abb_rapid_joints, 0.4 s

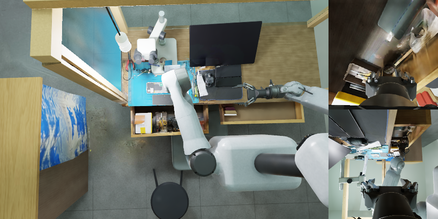R joints 45 20 -119 112 -112 -33 37, 308 -41 184, 0 99 -17, -100 0 0, 89. L joints 152 74 -39 -110 -119 28 -22, 134 314 -146, -29 33 -90, -83 -56 6, 42. Camera 144 357 1164, 10 0 -100, -3 -100 0
T_ROB_R: MoveAbsJ [45.1,20.5,-119.0,111.9,-111.6,-33.3,37.5], vmax, fine, tool0;
T_ROB_R: g_MoveTo 89.0;
T_ROB_L: MoveAbsJ [151.6,74.3,-38.5,-109.5,-118.6,27.8,-22.1], vmax, fine, tool0;
T_ROB_L: g_MoveTo 42.3;

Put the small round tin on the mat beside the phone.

T_ROB_L: MoveAbsJ [151.5,75.2,-37.9,-109.5,-118.9,27.1,-21.7], vmax, fine, tool0;
T_ROB_L: g_MoveTo 26.1;
